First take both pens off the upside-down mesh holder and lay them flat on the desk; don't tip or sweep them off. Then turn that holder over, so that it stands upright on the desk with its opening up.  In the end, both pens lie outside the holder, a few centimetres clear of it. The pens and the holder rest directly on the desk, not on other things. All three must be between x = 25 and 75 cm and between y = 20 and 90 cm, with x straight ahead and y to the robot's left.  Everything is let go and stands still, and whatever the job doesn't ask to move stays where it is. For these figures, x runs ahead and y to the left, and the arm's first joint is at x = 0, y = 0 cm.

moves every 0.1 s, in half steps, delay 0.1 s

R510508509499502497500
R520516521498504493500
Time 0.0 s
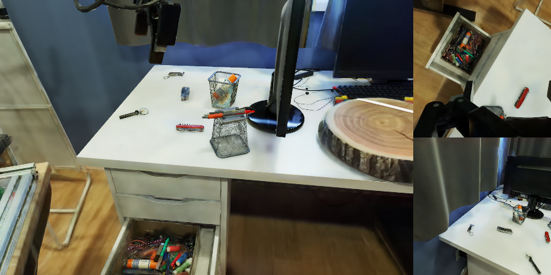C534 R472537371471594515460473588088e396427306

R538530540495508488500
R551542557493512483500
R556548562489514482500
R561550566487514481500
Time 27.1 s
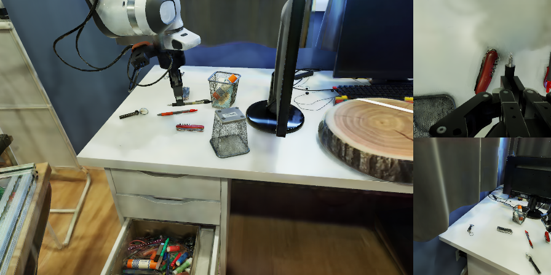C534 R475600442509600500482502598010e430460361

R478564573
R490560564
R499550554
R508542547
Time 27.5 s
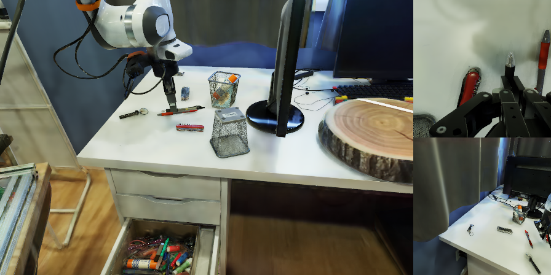C534 R469608448509600500482502598010e430466366

R512534540
R514528536
R512524533
R510522533
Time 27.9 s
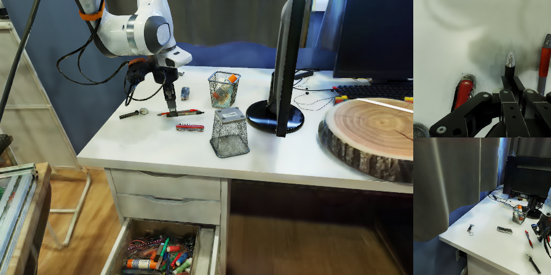C534 R470613448509600500482502598010e430469369

R510520533
R510520533
R510520533
R508514532
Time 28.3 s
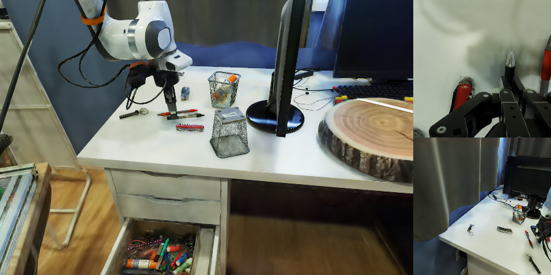C534 R470615449509600500482502598010e431471369

R509510530
R509506530
R509504530
R509502530503500497515
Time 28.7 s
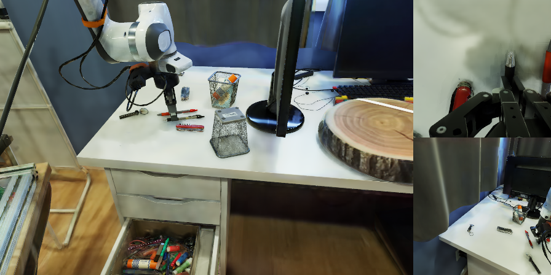C534 R469616449509600500482502598010e431472370

R509502530503500497515
R508504526503500499515
R505506516503500499507
R504506508
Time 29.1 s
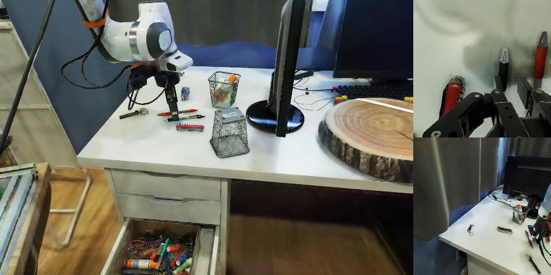C534 R470616452510599502482500598025e431474371

hold
hold
hold
R498496499
